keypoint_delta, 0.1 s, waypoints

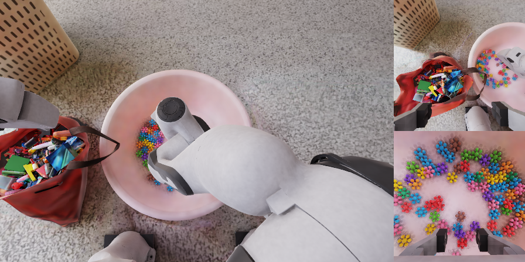R -61 778 196, 0 100 0, -71 0 70, 37. L -354 429 134, -2 100 -1, 100 2 1, 77. Camera 871, 0 96 27, 100 0 0

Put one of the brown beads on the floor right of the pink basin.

R498504499504500500497499505 L500499500501501500501501500
